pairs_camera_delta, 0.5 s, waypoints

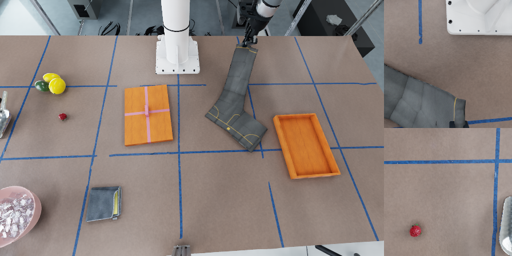R -763 -96 675, 7 37 93, -100 6 5, 88. L 249 -399 845, -15 26 95, 0 -97 26, 12. Camera 825, 4 -42 -91

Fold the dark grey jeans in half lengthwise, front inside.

R: position x=+0 y=+0 z=+0 | L: position x=+3 y=+5 z=+169 rotation rx=-8.8 ry=+6.1 rz=+1.3 grip=-12
